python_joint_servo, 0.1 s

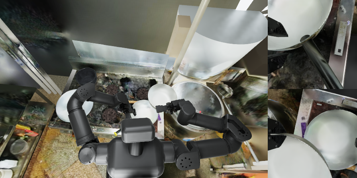R joints -135 -84 133 -156 -11 61 65, 339 -255 226, 23 5 -97, 96 18 23, 4. L joints 70 156 46 -114 -2 1 -36, 353 10 67, 2 -23 -97, -11 97 -24, 40. Camera -87 27 1232, 52 -3 -85, -1 -100 3
right.servo_j([-2.359, -1.459, 2.317, -2.722, -0.188, 1.062, 1.131])
right.gripper.move(0.004)
left.servo_j([1.226, 2.726, 0.798, -1.982, -0.040, 0.018, -0.635])
left.gripper.move(0.040)

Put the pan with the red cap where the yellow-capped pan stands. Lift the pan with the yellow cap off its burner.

right.servo_j([-2.349, -1.400, 2.311, -2.716, -0.194, 0.953, 1.117])
right.gripper.move(0.000)
left.servo_j([1.157, 2.674, 0.808, -2.031, -0.014, -0.014, -0.667])
left.gripper.move(0.046)
